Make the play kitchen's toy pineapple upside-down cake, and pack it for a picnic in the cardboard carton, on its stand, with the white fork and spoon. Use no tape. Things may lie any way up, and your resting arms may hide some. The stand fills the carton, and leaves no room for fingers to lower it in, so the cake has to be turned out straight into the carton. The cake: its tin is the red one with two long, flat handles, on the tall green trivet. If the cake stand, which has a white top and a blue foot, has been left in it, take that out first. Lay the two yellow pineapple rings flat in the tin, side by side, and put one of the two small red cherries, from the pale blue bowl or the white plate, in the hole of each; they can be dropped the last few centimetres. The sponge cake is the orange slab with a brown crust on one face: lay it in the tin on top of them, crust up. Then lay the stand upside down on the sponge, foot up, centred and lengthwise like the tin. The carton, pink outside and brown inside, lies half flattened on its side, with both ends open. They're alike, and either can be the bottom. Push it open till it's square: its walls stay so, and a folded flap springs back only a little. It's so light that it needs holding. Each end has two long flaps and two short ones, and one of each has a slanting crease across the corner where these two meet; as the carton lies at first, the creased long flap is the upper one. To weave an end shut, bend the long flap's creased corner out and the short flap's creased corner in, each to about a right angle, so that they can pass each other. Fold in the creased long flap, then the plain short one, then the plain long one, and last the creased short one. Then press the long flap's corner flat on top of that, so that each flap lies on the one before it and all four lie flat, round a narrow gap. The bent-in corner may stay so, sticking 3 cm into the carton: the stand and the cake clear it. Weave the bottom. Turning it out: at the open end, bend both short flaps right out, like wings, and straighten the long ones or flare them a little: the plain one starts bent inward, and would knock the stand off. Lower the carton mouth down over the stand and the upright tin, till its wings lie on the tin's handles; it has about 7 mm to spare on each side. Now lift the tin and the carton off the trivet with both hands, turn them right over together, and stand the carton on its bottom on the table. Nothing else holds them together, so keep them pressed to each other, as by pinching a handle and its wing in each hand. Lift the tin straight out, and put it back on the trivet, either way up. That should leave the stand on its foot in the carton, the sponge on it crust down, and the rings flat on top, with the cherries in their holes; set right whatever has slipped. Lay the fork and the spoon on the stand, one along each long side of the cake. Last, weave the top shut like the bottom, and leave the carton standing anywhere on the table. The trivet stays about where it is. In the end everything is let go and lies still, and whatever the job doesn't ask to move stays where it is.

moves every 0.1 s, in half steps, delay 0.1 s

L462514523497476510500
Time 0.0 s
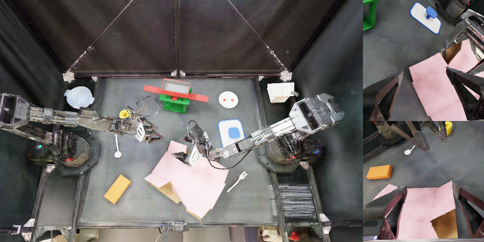C565 R496724325417549528544526586073 L480723340582556509543449425073

L424526547496454522500
L391534570500434532500
L374536579499424540500
L370540581497416546500
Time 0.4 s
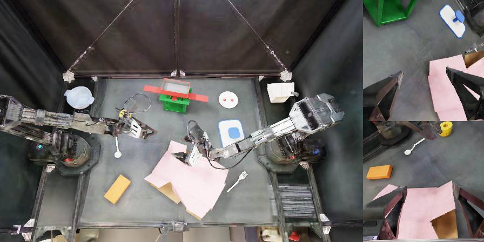C565 R496724325417549528544526586073 L467728348567568530570455445073

L370540575492414550500
L383534566492416552500
L393526562490414551500
L414524556493426546500
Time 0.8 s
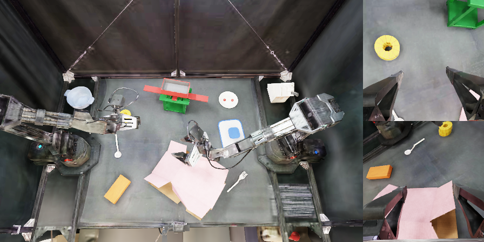C565 R496724325417549528544526586073 L444736360521584550598481490073

L430524547493438538500
L461524537496462522500
L482526531499480510500
L497514520502492502500
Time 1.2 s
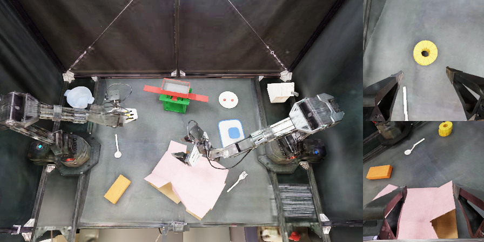C565 R496724325417549528544526586073 L432741367486587548597503522073

L501504512
L501498508
L502496506
L500496506
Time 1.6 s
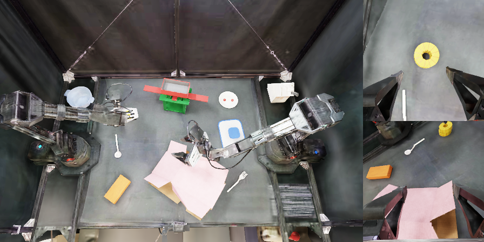C565 R496724325417549528544526586073 L432743368485587548597504524073

L502494506
L501494508
L499496508
L500496506
L500496506
L502494506
L502494506
L500496506
L500496506
L502494506
L502494506
L499496508
L499496508
L500496506
L500496506
L500496506
L502494506
L502494506
L500496506
L500496506
L499506512
L497518518
L496528524
L492536525
L490538525
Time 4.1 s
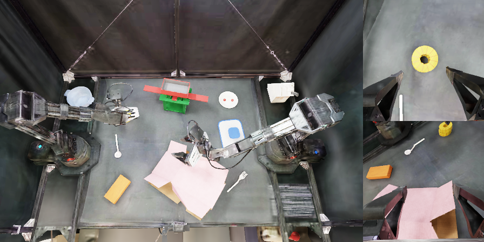C565 R496724325417549528544526586073 L433746371486586548597503524073

L490538525
L490532521
L491526517
L493514512
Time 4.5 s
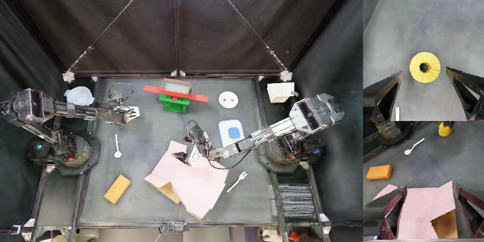C565 R496724325417549528544526586073 L432752375486586548597503524073

L492508505
L492504501502498500460
L494502502502498500460
L492502501500500502460
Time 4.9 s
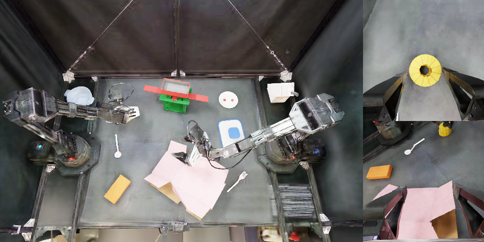C565 R496724325417549528544526586073 L432753375486586548597502525057

L494502502500500502460
L494502502500500502460
L494502502500500502460
L494490502
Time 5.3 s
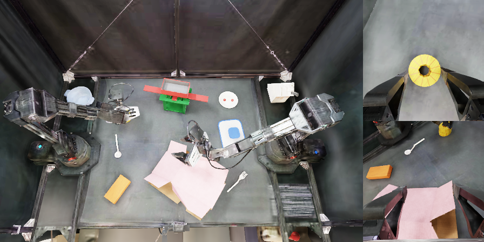C565 R496724325417549528544526586073 L432753375486586549597502525054

L494480500
L502442500500502498490
L510410503502506494490
L542378505501522488490
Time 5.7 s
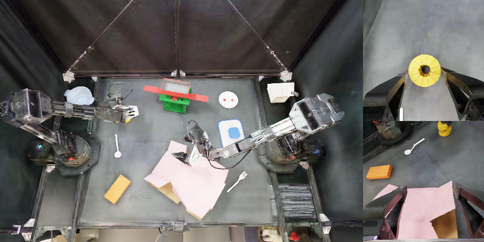C565 R496724325417549528544526586073 L431748375485586548597504523054

L568362503501536484490
L594360505499544486490
L608360508499550490490
L621372515500552496490
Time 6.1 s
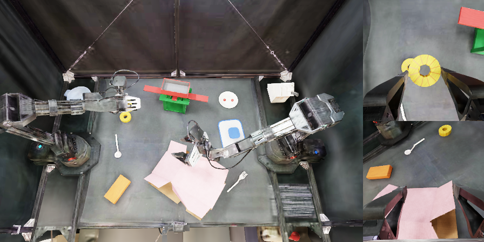C565 R496724325417549528544526586073 L443727376501588548600499499054

L631380520500552498490
L643394524500552500490
L646402529502552500490
L652416535504552500490
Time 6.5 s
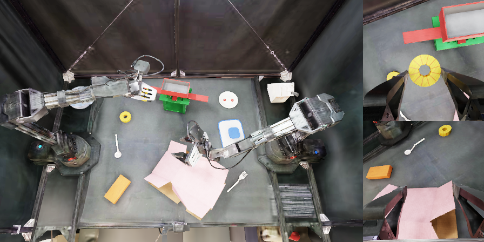C565 R496724325417549528544526586073 L466708379516588544594500465054

L654424539504550498490
L643446545504544496490
L629464548506538494490
L589496543504522494490
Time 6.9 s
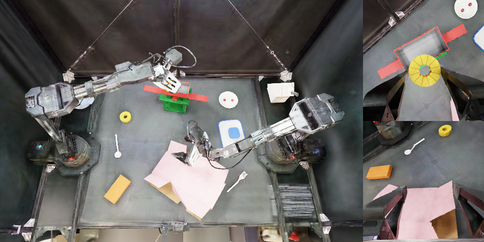C565 R496724325417549528544526586073 L492700385527588538578503437054

L554520532502508494490
L526518522503502492490
L511510515505500492490
L503500508502500494490
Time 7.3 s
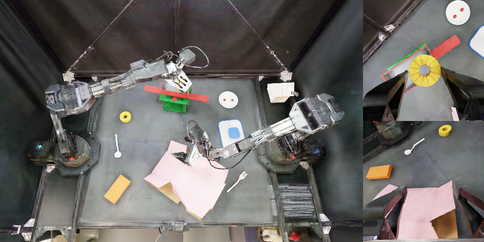C565 R496724325417549528544526586073 L501705389530588537573503432054

L499492508
L500486506
L498486506
L498482506
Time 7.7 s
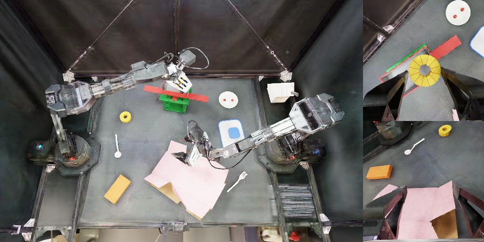C565 R496724325417549528544526586073 L502707390531588537573503432054

L498482506
L498482506
L498482504
L500482504
L500484504
L500484502
L500486500
L500486500
L498486502
L500486502
L500486502
L498486500
L498486500
L498486500
L498486500
L498486500
L498486500
L498486500
L498486500
L498486500
L498496504
L495504510
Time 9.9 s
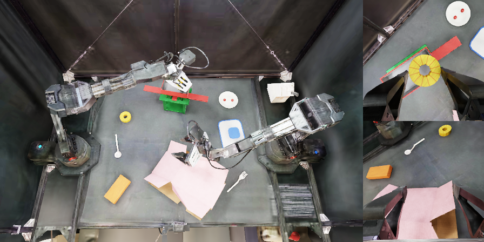C565 R496724325417549528544526586073 L502707390531587537573503432054

L495506508502498496490
L496506506
L498506502
L500502502
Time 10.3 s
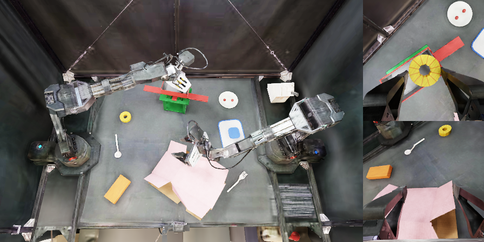C565 R496724325417549528544526586073 L501709391532587538573502432054

L498504502
L498506502
L500506502
L500502502
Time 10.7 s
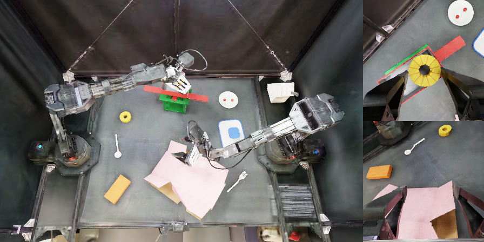C565 R496724325417549528544526586073 L501711391532587538573502432054

L498500502
hold
L498498502
L498496502
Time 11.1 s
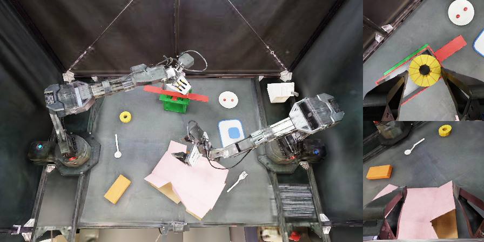C565 R496724325417549528544526586073 L501712391532587538573502432054

L498496502
L498494502
L498494502
L498494502
L498494502
L498494502
L498494502
L498494502
L498494502
L500496500
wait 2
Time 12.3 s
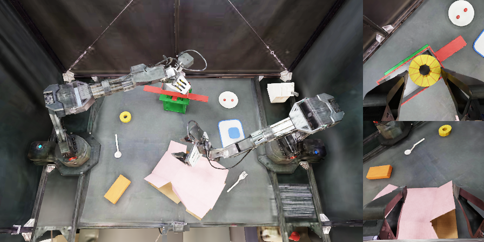C565 R496724325417549528544526586073 L501712391533587538574502432054

hold
L502502500
L502506500
L502508500
L500508500
L500506500500500500517
L500504500500500502517
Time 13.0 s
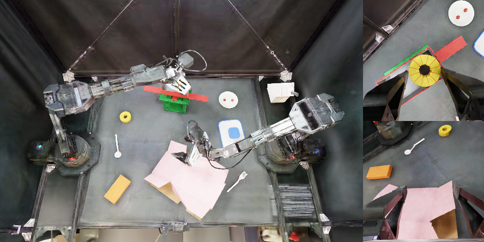C565 R496724325417549528544526586073 L501713391533586538574502432054

L500502500500500502514
hold
hold
hold
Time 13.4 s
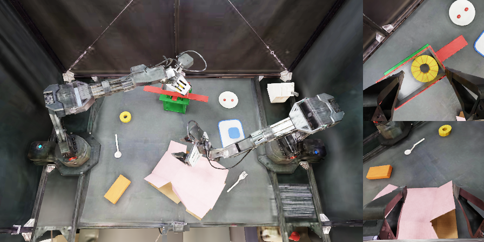C565 R496724325417549528544526586073 L501713391532587538574502432069

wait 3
L502498500
L504496498
L500480498
L498462498
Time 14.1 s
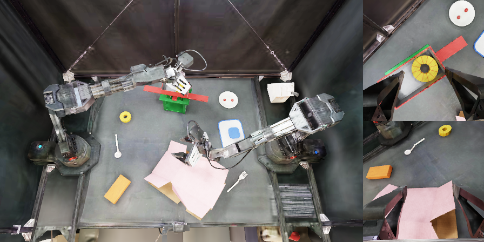C565 R496724325417549528544526586073 L501712391532586539574502433069

L485442489498496500500
L475430480496492498500
L437448459484466495500
L402476445475442492500
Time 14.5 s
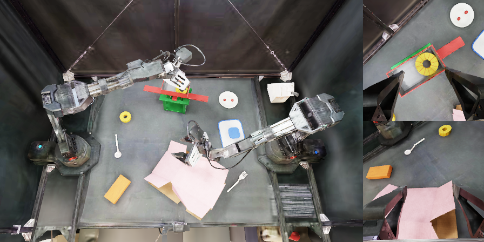C565 R496724325417549528544526586073 L498703390530587538578501438069

L378514441470422494500
L370540442470414498500
L374560447474412502500
L377568453477410506500
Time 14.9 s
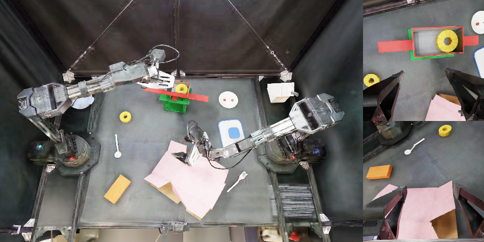C565 R496724325417549528544526586073 L478704381516592535598488485069

L385578459483408511500
L390584466487408513500
L398592472493408520500
L401594477494408524500
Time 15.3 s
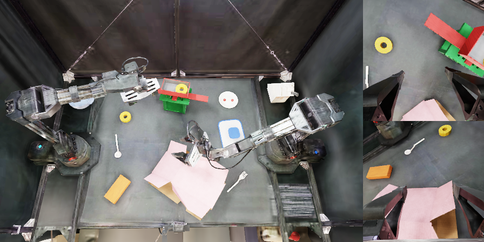C565 R496724325417549528544526586073 L460715375495596529589492545069

L409602483502408530500
L413612488503408536500
L424608494507420539500
L430604497507432537500
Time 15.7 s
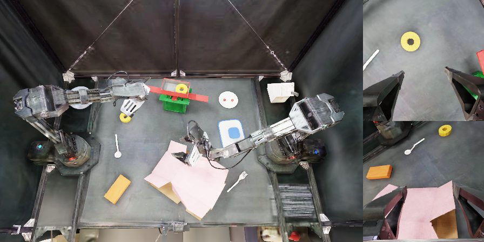C565 R496724325417549528544526586073 L447731373468593520550499587069

L442584500504460528500
L450568498499482520500
L464542497497494512500
L474526494497496508500
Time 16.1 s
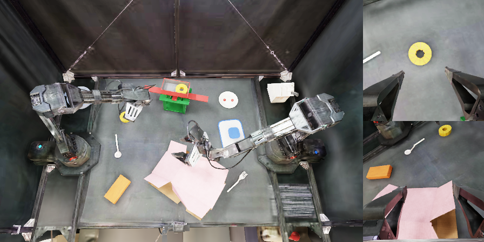C565 R496724325417549528544526586073 L440743374454587514528500596069

L480516495497498508500
L482514493497498508500
L480514493497498508500
L480512493497498508500
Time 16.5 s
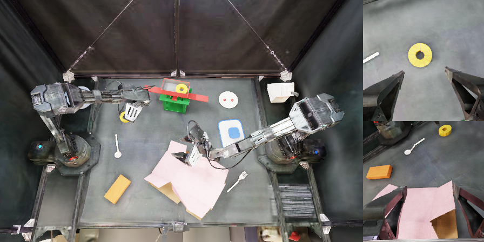C565 R496724325417549528544526586073 L440744374453587514528500596069

L482512495497500508500
L482512493495500508500
L482512493495500508500
L482512493495498508500
L482512493495498508500
L482512493495498508500
L482512493497500508500
L482510493497500508500
L482510493495500508500
L483512491495500508500
L482510493497498508500
L482510493495500508500
L483512491495500508500
L482510493497498508500
L482510493497498508500
L483512491495500508500
L483512491495500508500
L482510493495500508500
L482510493497498508500
L477528492497500508500
L472544494495500508500
L474540494495500508500
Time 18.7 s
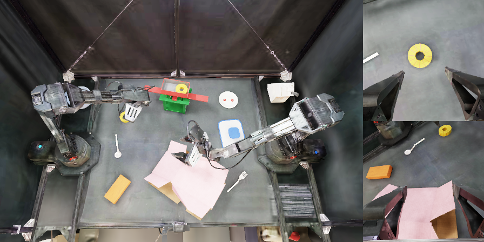C565 R496724325417549528544526586073 L439746374453587514528499596069

L470538496495498508500
L468540496497498508500
L468540496497498508500
L470534494497498508500
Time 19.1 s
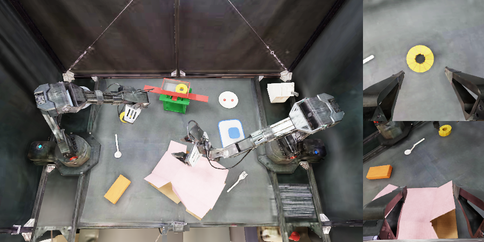C565 R496724325417549528544526586073 L437751375453587514528500596069

L470530494495498508500
L470528494495500508500
L470526494495498508500
L470526494497500510500
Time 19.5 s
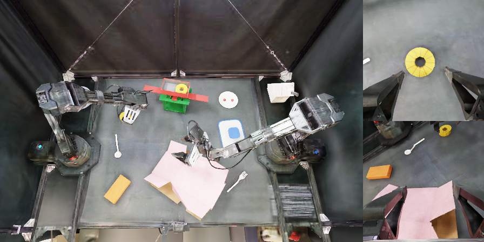C565 R496724325417549528544526586073 L436754376454588514527500596069

L473522492497500510500
L473520490495500508500
L475518490495498508500
L477516490495498508500
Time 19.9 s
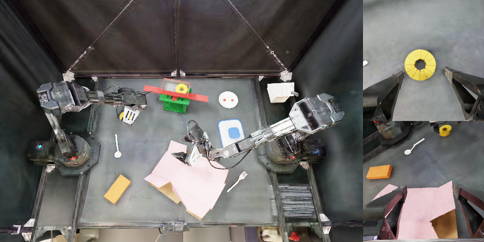C565 R496724325417549528544526586073 L435756376453587514528500596069

L479514490495498508500
L479512490495498508500
L479512490495498508500
L479512488495498508500
L479512488495498508500
L479512490497498508500
L479512490497500508500
L479512488495500508500
L479510488495500508500
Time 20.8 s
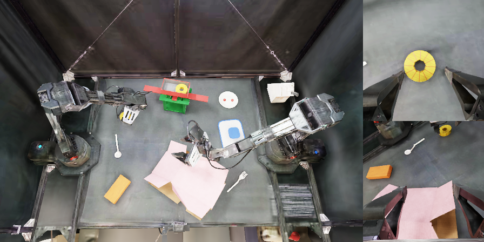C565 R496724325417549528544526586073 L435756376453587514527499596069

L479510488495498508500
L479510488495498508500
L479510488495498508500
L479510488495500508500
L479510488495500508500
L479510488495498508500
L479510488495498508500
L479510488495498508500
L479510490495500508500
L479510490495500508500
L482508493497500508500
L484508493498500506500
L484508493498500506500
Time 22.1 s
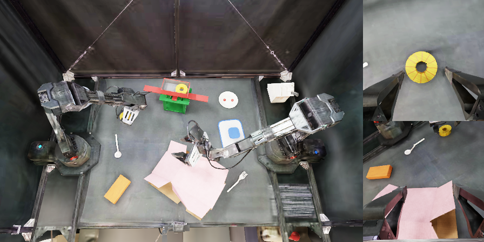C565 R496724325417549528544526586073 L434756376453587513527500596069

L486508493498500506500
L486508493498500506500
L486508493498500506500
L483510491495500508500
L481512487495500510500
L483510489495500508500
L487508491496500506500
L488506493
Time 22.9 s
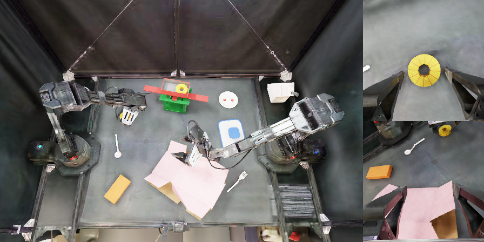C565 R496724325417549528544526586073 L432757375450586512527502596069

L490506493
L490504493498500504460
L490504493498500504460
L492504493498500504460
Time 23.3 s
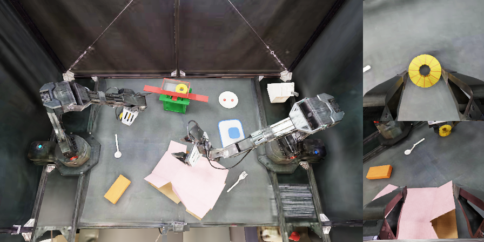C565 R496724325417549528544526586073 L432758375450586512527502596055

L492504493498500504460
L490504495498500504460
L492504495498500504460
L492494495
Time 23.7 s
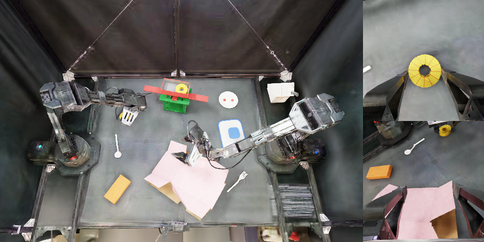C565 R496724325417549528544526586073 L432758375450586512527502596054

L492482495
L500448496498508500490
L510414499498514494490
L534382506497542482490
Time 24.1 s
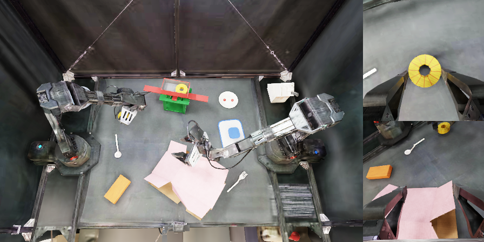C565 R496724325417549528544526586073 L431753374449585512529504596054

L554366508496568474490
L579362516498586474490
L593364523500592478490
L610376532503596486490
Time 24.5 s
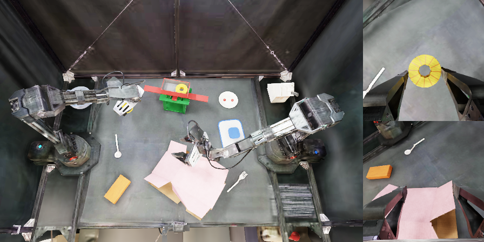C565 R496724325417549528544526586073 L441731376469592525567502575054

L621382541507594490490
L633396548512590497490
L641412552514588503490
L646430557515582509490
